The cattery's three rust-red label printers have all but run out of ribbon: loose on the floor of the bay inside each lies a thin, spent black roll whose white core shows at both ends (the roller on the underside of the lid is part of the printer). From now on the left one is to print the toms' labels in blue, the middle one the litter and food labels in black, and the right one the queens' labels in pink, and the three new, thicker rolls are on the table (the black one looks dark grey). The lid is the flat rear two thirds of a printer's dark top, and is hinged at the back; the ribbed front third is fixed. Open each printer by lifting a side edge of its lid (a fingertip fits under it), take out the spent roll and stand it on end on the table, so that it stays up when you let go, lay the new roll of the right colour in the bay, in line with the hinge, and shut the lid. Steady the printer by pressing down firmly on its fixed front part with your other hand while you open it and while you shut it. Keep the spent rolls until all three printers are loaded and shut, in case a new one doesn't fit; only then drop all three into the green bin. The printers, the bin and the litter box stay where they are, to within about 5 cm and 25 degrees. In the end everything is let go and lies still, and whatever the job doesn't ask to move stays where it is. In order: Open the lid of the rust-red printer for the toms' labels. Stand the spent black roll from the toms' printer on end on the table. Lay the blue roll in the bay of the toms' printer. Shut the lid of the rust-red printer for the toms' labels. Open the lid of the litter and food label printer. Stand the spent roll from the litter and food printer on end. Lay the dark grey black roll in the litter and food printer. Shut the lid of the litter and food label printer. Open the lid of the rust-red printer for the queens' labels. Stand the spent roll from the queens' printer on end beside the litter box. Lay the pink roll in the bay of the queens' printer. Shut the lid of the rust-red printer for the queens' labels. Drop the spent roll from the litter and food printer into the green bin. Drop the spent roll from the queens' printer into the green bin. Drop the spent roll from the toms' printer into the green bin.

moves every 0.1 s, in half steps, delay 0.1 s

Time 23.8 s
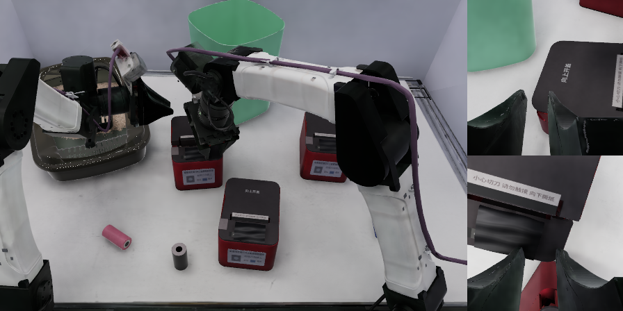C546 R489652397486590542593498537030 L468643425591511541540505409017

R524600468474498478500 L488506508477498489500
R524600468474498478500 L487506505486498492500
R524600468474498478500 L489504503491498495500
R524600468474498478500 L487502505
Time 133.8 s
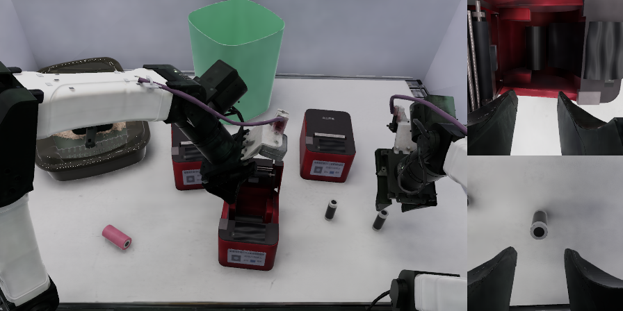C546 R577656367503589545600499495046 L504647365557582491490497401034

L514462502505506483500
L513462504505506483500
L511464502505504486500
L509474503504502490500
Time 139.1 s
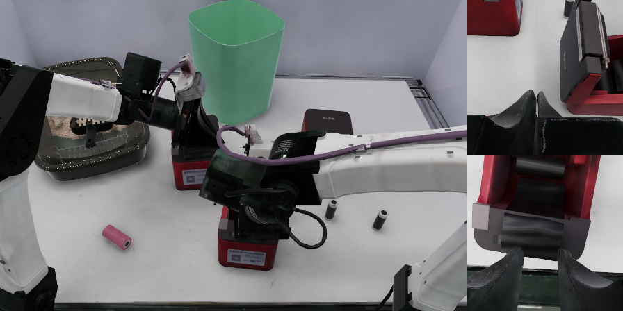C546 R510650348496584554600502503033 L498640393597522492492501400000

R540536504501504482500 L551512471496506493500
R544540500496504477500 L552514459496506496500
R549546497496504475500 L535508442
R555554494493504472500 L519500436
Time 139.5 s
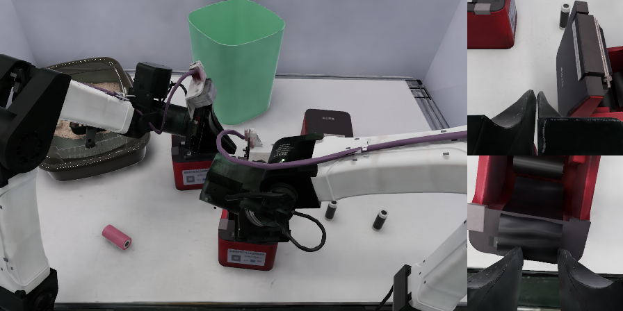C546 R510651347497584554600501503033 L505643390598518488488500401000

R555552494493504472500 L505490430
R555552494493504472500 L500470429504496498500
R555552494493504472500 L502466425506498497500
R555552494493504472500 L500482415
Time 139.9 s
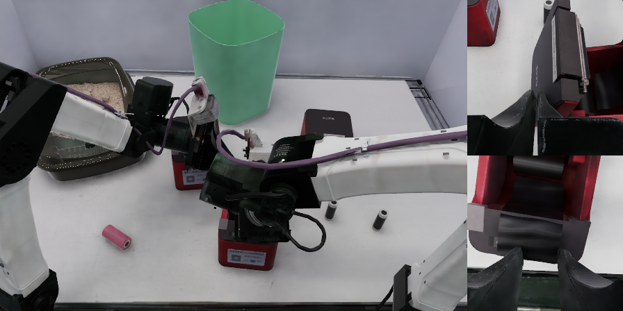C546 R510651347497584554600501503033 L505644381598519490490499401000

R555552494493504472500 L501502414
R555552494493504472500 L500516418
R555552494493504472500 L499524431
R555552494493504472500 L499528442
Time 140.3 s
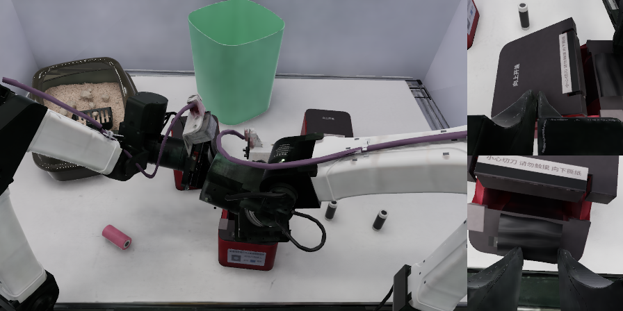C546 R510651347497584554600501503033 L504645369598519488488500401000

R555552494493504472500 L500526456
R555552494493504472500 L500522465
R555552494493504472500 L498526473496494502500
R555552494493504472500 L493540469486494509500
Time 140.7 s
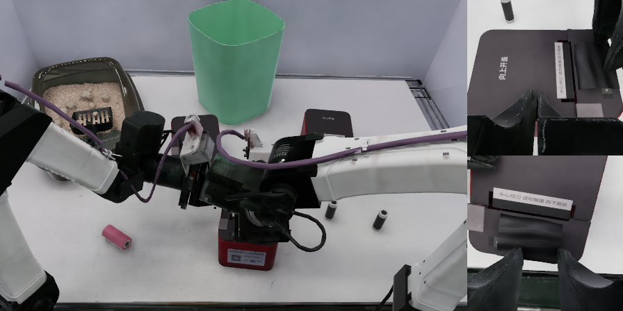C546 R510651347497584554600501503033 L503649363598518489489501401000

R555552494493504472500 L490544469481496512500
R555552494493504472500 L488554466475496518500
R555552494493504472500 L486562465472496521500
R555552494493504472500 L483568462470496524500
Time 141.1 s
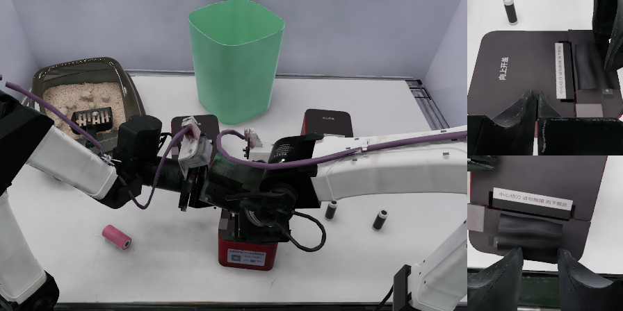C546 R510651347497584554600501503033 L503649363598517491490503401000

R555552494493504472500 L482572461467494524500
R555552494493504472500 L480576460466494525500
R555552494493504472500 L479582458464494527500
R555552494493504472500 L477586457461494530500
R555552494493504472500 L476588456461494530500
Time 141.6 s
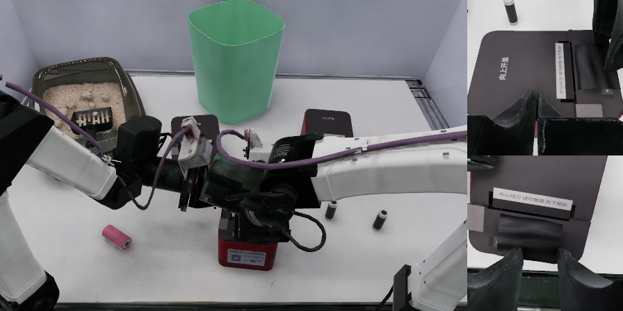C546 R510651347497584554600501503033 L503649363598517491490503401000

R555552494493504472500 L476588456461494530500
R555552494493504472500 L476588456461494530500
R555552494493504472500 L477588454461494530500
R555552494493504472500 L476588456461494530500
R555552494493504472500 L477588454461494530500
R555552494493504472500 L476588456461494530500
R555552494493504472500 L476588456461494530500
R555552494493504472500 L477588454461494530500
R555552494493504472500 L476588456461494530500
R555552494493504472500 L476588456461494530500
R555552494493504472500 L482576458466496525500
R555552494493504472500 L484564461471498522500
R555552494493504472500 L493542469479500513500
R555552494493504472500 L501520476489502506500
R547542500496504477500 L496492480490502505500
R538532503499504480500 L491464483490502505500
R537530504501504482500 L491460483490502505500
R526504508505504488500 L497450497495498506514
R516476512508504494500 L507450510496494504506
R536456523515496490500 L510462515496492507505
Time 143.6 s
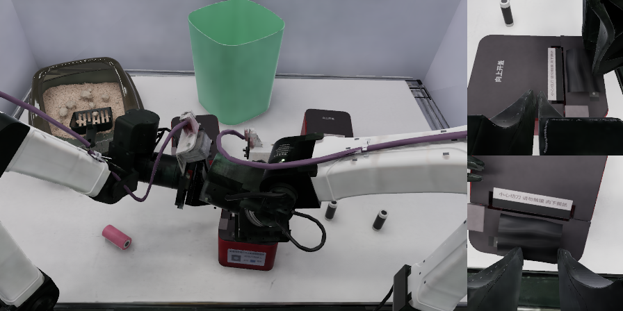C546 R510651347497584554600501503033 L502645362598518491490500400005

R555438532522490485500 L511474521496488507500
R563440535523488484500 L509482519496490507500
R581446545528482479500 L512484519499488507500
R592462553530476473500 L515482519499488507500
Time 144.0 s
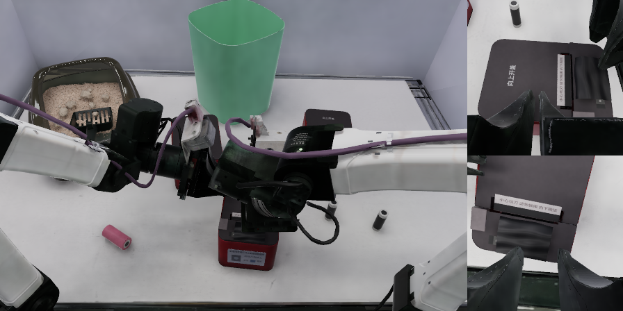C546 R513644350494581559600502507033 L503642365597521494494498400003

R592480551529476469500 L515484516500490506500
R592486553530472468500 L516482518500490506500
R586482558531468469500 L518482519497488506500
R575486554529472472500 L516484518499490504500
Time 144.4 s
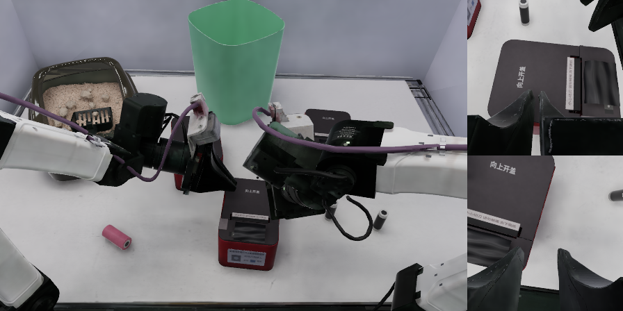C546 R524640356493575566598494518033 L504642367597524498498497400003

R576482557532470472500 L518486519497490506505
R571482558534466472500 L518488519496488507505
R561490549527470474500 L518490516496490507500
R560488550529466475500 L522490520496486507500
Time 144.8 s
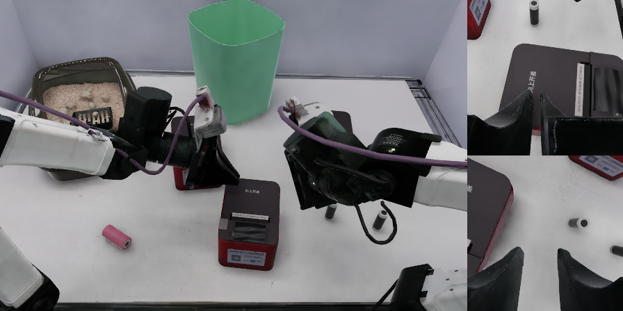C546 R536638363491566574594482528033 L505640370596527502502497400004

R553488555529462475500 L524490525496484510500
R543498545523468478500 L522492523496486507500
R543494548526464475500 L525488529496484510500
R537492554529456475500 L528490532496482510500
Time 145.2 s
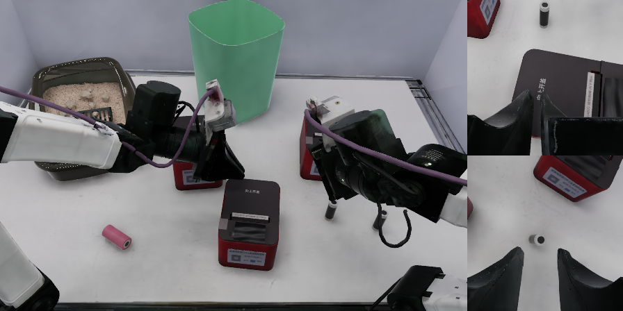C546 R546636370488558580589471535033 L508640373595530506508496400005

R550498563533452473500 L537488540493478513505
R555498567534450472500 L541488541495474514505
R541490568539442473500 L547490546493470516506
R528486570542438473500 L548492548494468519500
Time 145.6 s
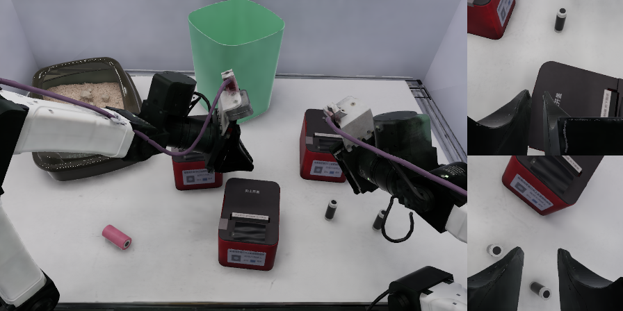C546 R558638378483551584580458542033 L513639378592536513516496401009

R524490569543436472500 L556492552492466520505
R521492569543436472500 L559494555491464522500
R517492567546436472500 L564496557491460522505
R517490567547436473500 L567498557491458524500
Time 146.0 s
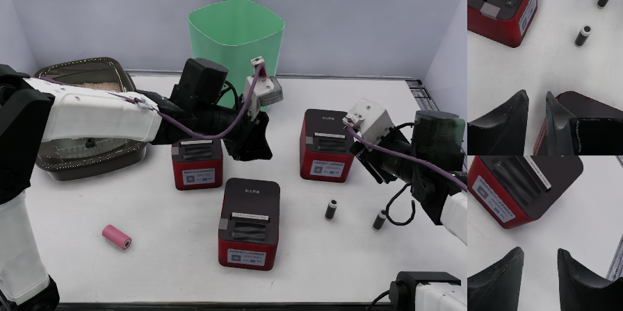C546 R567639388471542586566444550033 L522638386587544524529495404014

R500484547542448479500 L545500539494466519500
R499484542542450479500 L545500539494466519500
R499486542543450477500 L547500541492464520500
R500486535538460480500 L544494538495470514500
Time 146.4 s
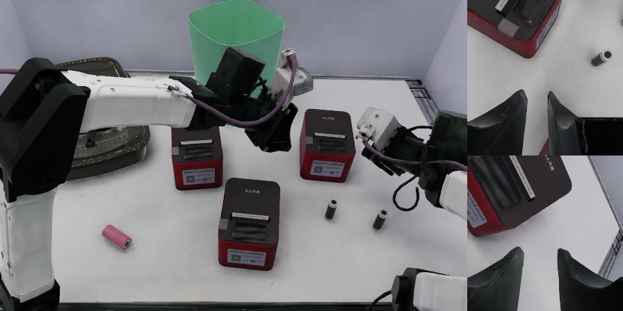C546 R571641396457534583550432554033 L531639393578553534542496409017

R510498539538462480500 L551496536496468516506
R507494545542460479500 L549502532492466520506
R507480539539464482500 L544494532496470516505
R509490546540464480500 L546498530496470516500
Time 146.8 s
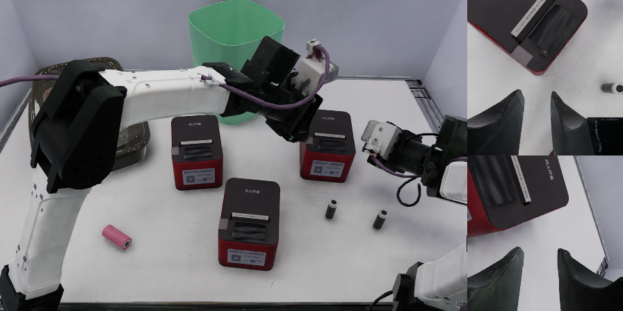C546 R574647401446530579537424554033 L541638400569559542553498415022

R505490548544460476500 L536510523494470519500
R505508556546456474500 L538514527495472514500
R508520554544456476500 L526528519496478513500
R500506535539464479500 L503534500495484512500
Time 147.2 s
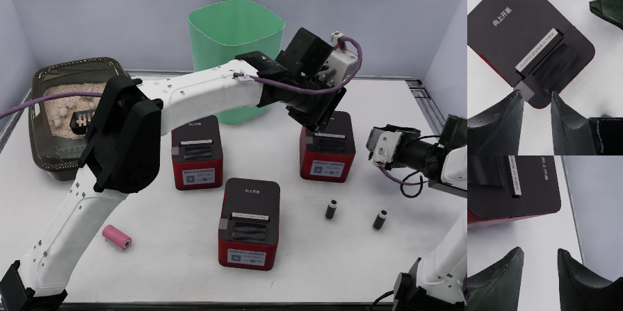C546 R576651410436524573522415548033 L549639406561563547561500421023

R498498528536466482500 L499524499497488509500
R495496523533470485500 L504508498501492501500
R498504523528472488500 L510498501503494497500
R492516512517478491500 L513494501504494496500
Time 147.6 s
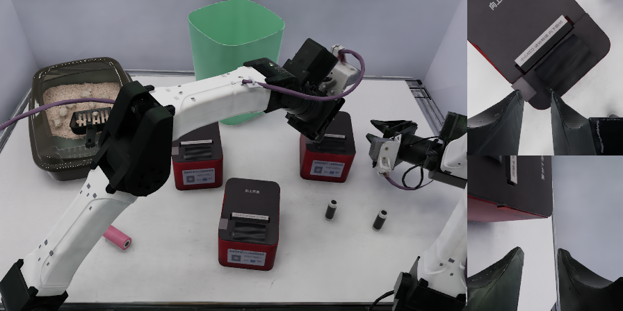C546 R577652416428519567508407535033 L548646406555569547564501423023

R485514505511482494500 L513494501504494496500
R480510501508484497500 L511494500504494496500
R477512501506486500500 L511494500504494496500
R476514497501490501500 L511494500504496496500
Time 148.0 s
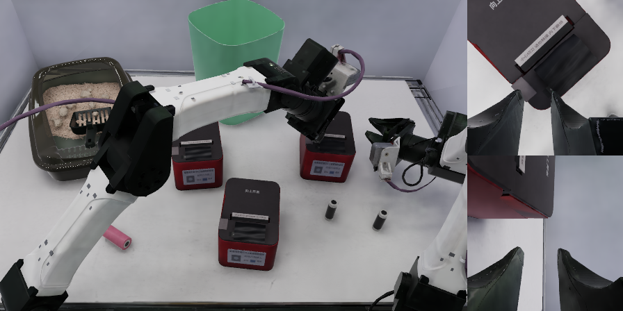C546 R578654419425518564501404528033 L548646406555569547565500424023

R472508495500490503500 L511494500504496498500
R470502497501492501500 L507498498
R477502495500494503500 L504500498
R484504493
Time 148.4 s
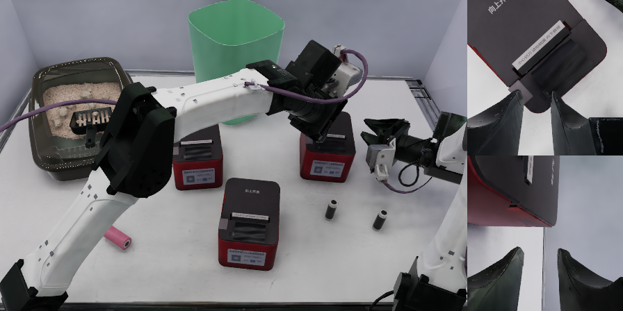C546 R575655420423518562499404527033 L549646406555567549566501425023

R488508492496498504500 L499494504
R490510490495498506500 L500494503
R490512490495498506500 L500494503
R488514489493498504500 L500494503
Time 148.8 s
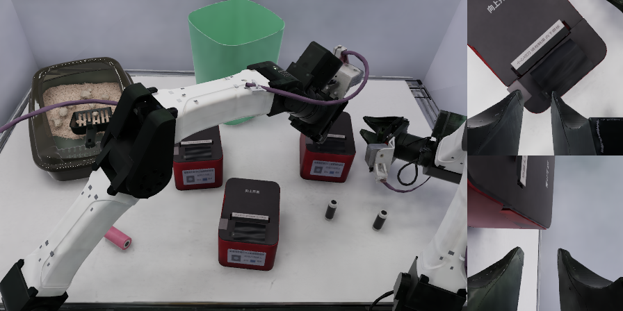C546 R575654420423517562499403525033 L550646406555567550566501425023

R490514488493498504500 L500494503
R491510489494498503500 L500494503
R496506493 L500496503
R497504497
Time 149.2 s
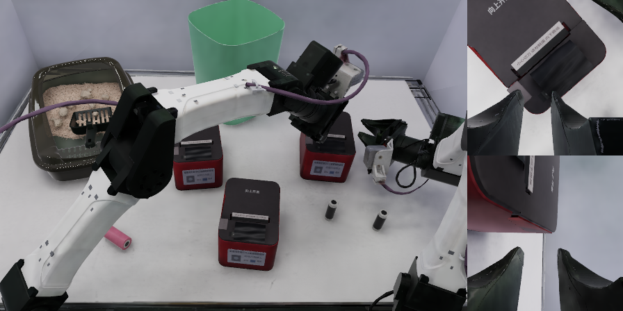C546 R574655419423517561500404527033 L550645406555567550566501425023

R497502497
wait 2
L501510499
L503520497
L503526497
L501534499
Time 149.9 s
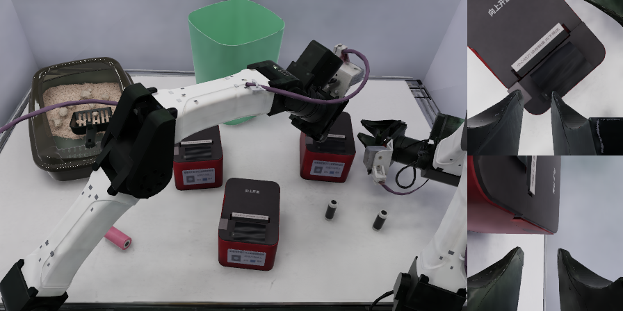C546 R574655419423517561500404528033 L550645406555566550566501425023

L498542496
L496544496
R496498502500498500500 L493542493496500504500
R493498502 L491544492495500506500
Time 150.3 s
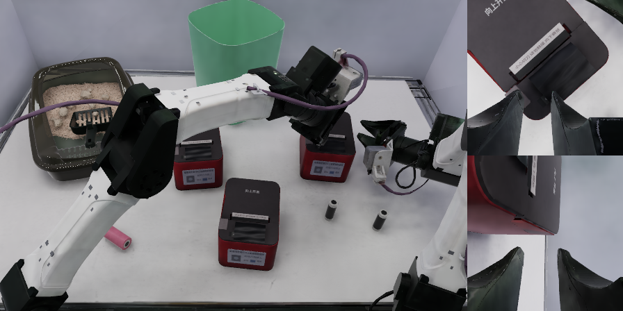C546 R574655419422517561501404528033 L550648406555566550566501425023

R489496503500496500500 L485554486490500510500
R487494505 L480566484488500513500
R493492504 L480564484489500515500
R497492506 L475572480488500516500
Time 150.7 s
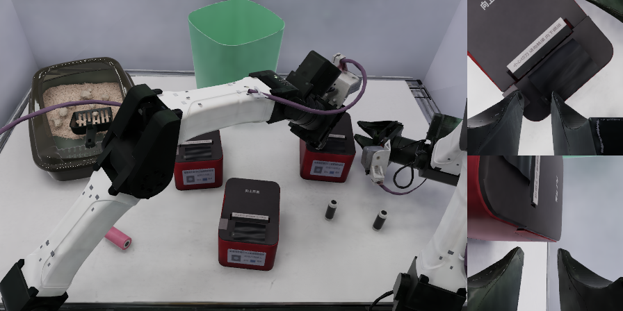C546 R571656419421518559501404529033 L550650406555567550566501425023

R503492506 L471582478485500519500
R503492506 L468590476484500520500
R503492506 L465598473481500523500
R503492506 L464602472482500525500
R503492506 L462602473482500525500
R503492506 L461608472481500526500
R503492506 L459614470480500528500
R503492506 L458620469478500529500
R503492506 L455624466477500531500
R503492506 L456624468477500531500
R503492506 L456624468477500531500
R503492506 L455624469477500531500
R503492506 L455624469477500531500
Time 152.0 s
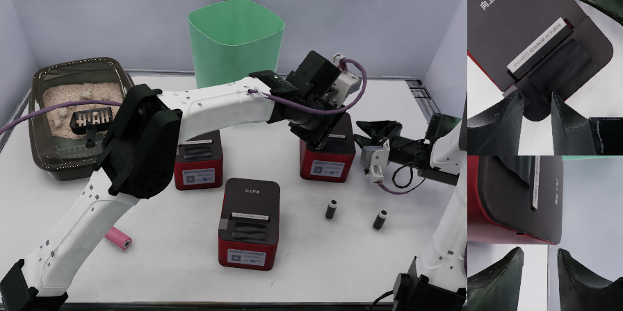C546 R571656419421518559501404530033 L550650406555567550566501425023

R503494503 L456624468477500531500
R501496501 L455624466477500531500
L456622468477500531500
L456624468477500531500
L456624468477500531500
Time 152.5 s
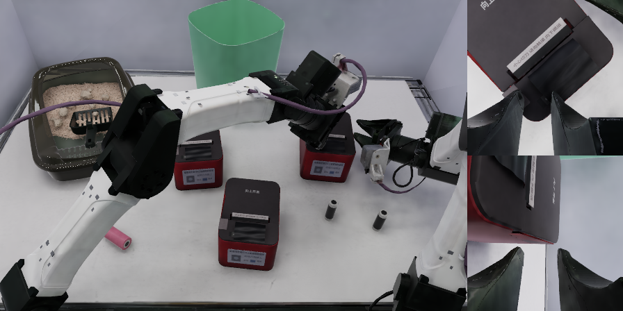C546 R571655419421517559500404529033 L550650406555567550566501425023

L456622468477500531500
R499496501 L456624468477500531500
R496494504503498500500 L456624468477500531500
R490494505 L456624468477500531500
R485494505503496500500 L456622468477500531500
R486496503 L455624466477500531500
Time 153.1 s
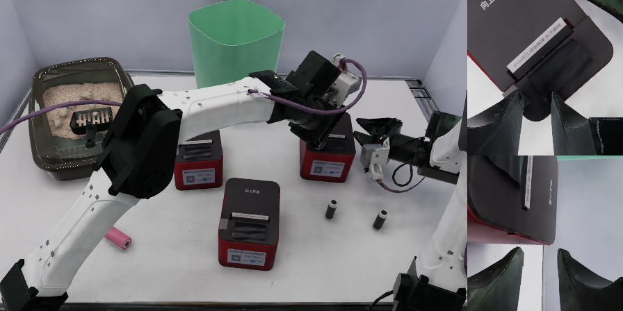C546 R571654420421517559500404527033 L550650406555567550566501425023

R485500502500496500500 L456624468477500531500
R486500500500496500500 L456622468477500531500
R483500501500494500500 L456624468477500531500
R487500502 L455624466477500531500
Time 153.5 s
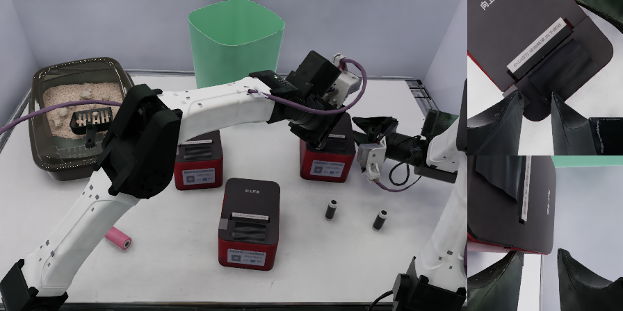C546 R568654420420517557499404527033 L550650406555567550566501425023

R492502500 L456624468477500531500
R493502502 L456624468477500531500
R493502502 L456624468477500531500
R493502502 L456624468477500531500
R492502500 L456622468477500531500
R493502499 L456622468477500531500
R493502499 L456622468477500531500
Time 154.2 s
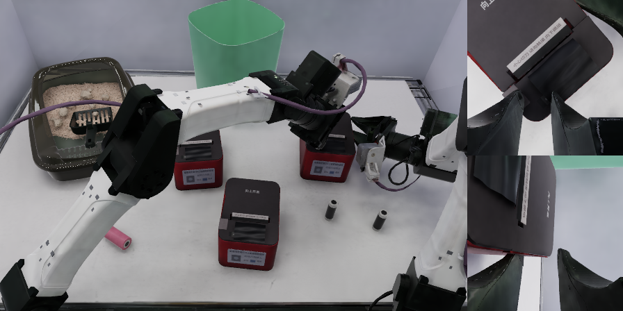C546 R568654420419517557499404527033 L550650406555567550566501425023

R493500499 L456624468477500531500
R493504499499498501500 L456624468477500531500
R493508499 L456622468477500531500
R490508499 L456622468477500531500
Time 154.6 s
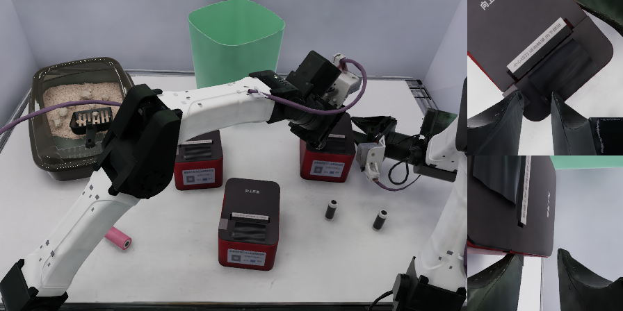C546 R568654420419517557499404527033 L550650406555567550566501425023

R486508498497496500500 L456622468477500531500
R486508498 L456624468477500531500
R486508498 L456624468477500531500
R487506496 L455624466477500531500
R487506496 L455624466477500531500
R487506496 L456624468477500531500
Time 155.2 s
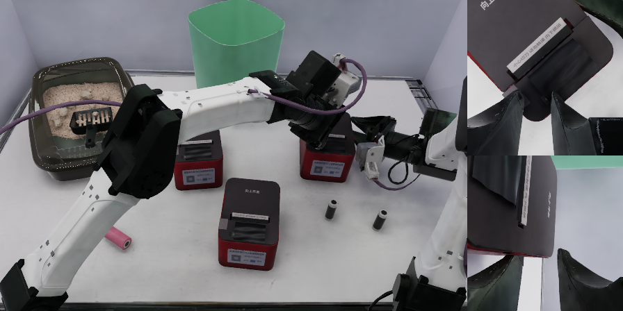C546 R568654420419517557499404528033 L550650406555567550566501425023

R487506496 L456624468477500531500
R490506496 L455622466477500531500
R490506496 L455624466477500531500
R490498496 L455624466477500531500
R490490496 L456624468477500531500
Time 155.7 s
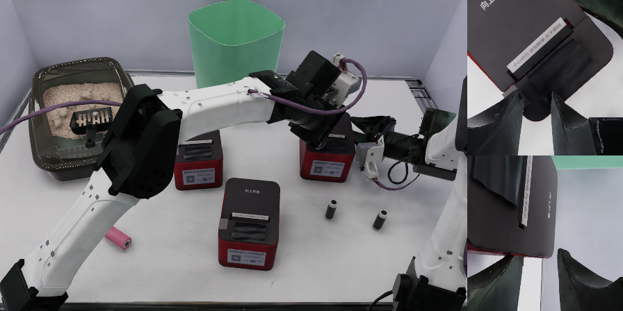C546 R568654420419518557499404528033 L550650406555567550566501425023

R492480500501496501489 L455624466477500531500
R493470504507496501489 L455624466477500531500
R493466507504496504487 L455624466477500531500
R492460512502498507494 L455624466477500531500
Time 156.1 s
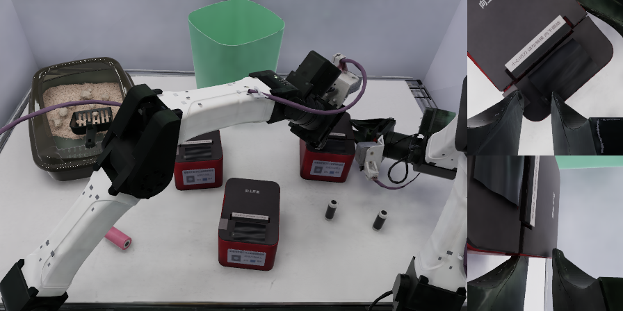C546 R568655420420519556499405530023 L550650406555567550566501425023

R492458514491498513500 L455624466477500531500
R493458513484500518500 L455624466477500531500
R493462513473500524500 L455624466477500531500
R497466509463502528500 L455624466477500531500
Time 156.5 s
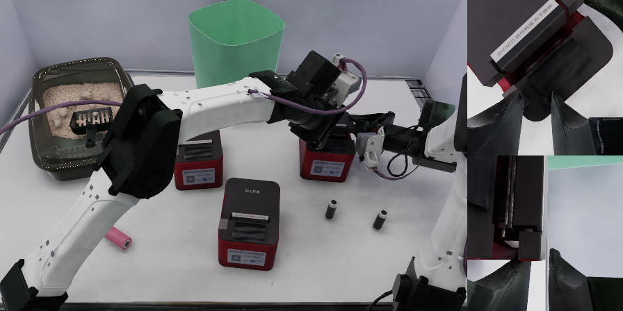C546 R567652423419518556503406534018 L550650406555567550567501425023

R500470508457504531500 L455624466477500531500
R502470510456504533500 L455624466477500531500
R503472511456504533500 L455624466477500531500
R503472514456504533500 L455624466477500531500
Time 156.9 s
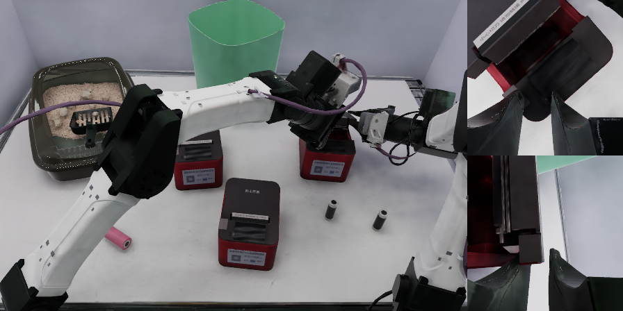C546 R567650425418519554516416553018 L550650406555567550567501425023

R503472514456502533500 L455624466477500531500
R503472517457502534500 L455624466477500531500
R503476517457500534500 L455622466477500531500
R503478514457500534500 L455624466477500531500
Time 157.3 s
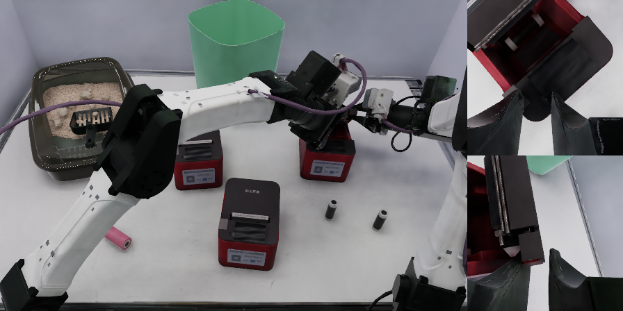C546 R567649428418521553528434570018 L550650406555567550567501425023

R503480514457500534500 L455624466477500531500
R502482513457502534500 L455624466477500531500
R502482513457502534500 L455624466477500531500
R502482513459502535500 L455624466477500531500
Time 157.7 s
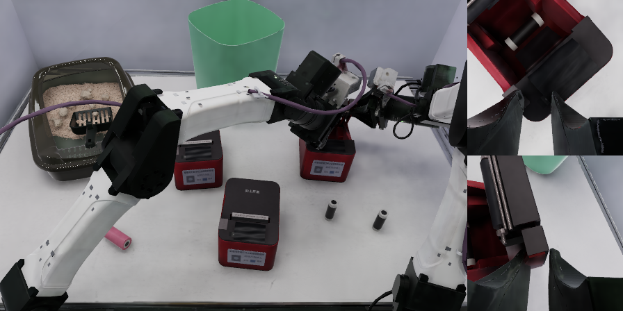C546 R567648431417522552537452580018 L550650406555567550567501425023

R502484513457502534500 L455622466477500531500
R502486513456500536500 L455624466477500531500
R503488511457500534500 L455624466477500531500
R502488510457500534500 L455624466477500531500
